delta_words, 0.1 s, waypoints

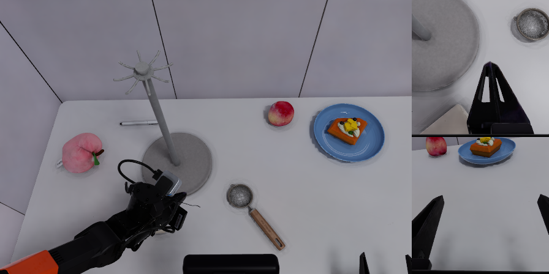R 333 778 123, 6 6 100, 99 11 -6, 93. L -113 763 273, 46 65 60, 80 -2 -60, 0. Camera 883, -7 87 50, 100 8 0

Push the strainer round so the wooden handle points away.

L right 39 down 9 near 9 tipnear 1 cw 3
